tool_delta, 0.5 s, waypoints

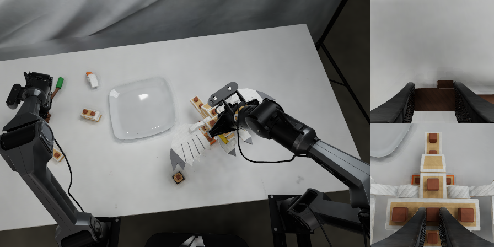R 75 665 306, -29 86 41, 82 1 57, 13. L -584 797 399, -50 86 -4, 4 7 100, 36. Camera 840, -5 92 40, 100 6 0

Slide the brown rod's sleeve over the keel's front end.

R500500500500500500487 L544506488489510508464
